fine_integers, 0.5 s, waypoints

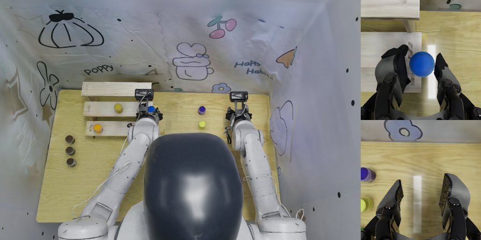R 524 -237 110, 76 -1 -64, 0 -100 1, 55. L 502 120 162, 70 -1 -71, -1 -100 0, 35. Camera 28 10 1288, 36 -1 -93, -1 -100 0
52389,-23660,11043,28427,12,13216,5457,50184,12006,16195,29037,-207,11889,3462

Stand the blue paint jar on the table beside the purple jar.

52395,-23672,11051,28420,27,13219,5450,54661,-624,7570,28965,-308,11925,2155
